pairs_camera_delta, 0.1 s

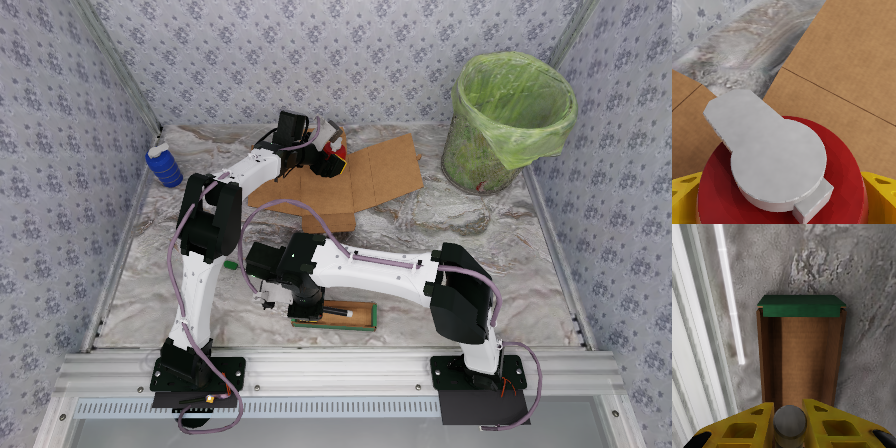R -58 179 774, -2 52 85, 7 -85 52, 13. L -7 -192 1000, 68 -11 72, 59 66 -46, 70. Camera 853, -1 -50 -87

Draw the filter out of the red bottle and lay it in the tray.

R: position x=+13 y=+4 z=+7 rotation rx=+0.9 ry=+4.3 rz=-2.2 grip=-13 | L: position x=+0 y=-5 z=+22 rotation rx=+2.0 ry=-2.6 rz=-1.7 grip=-11
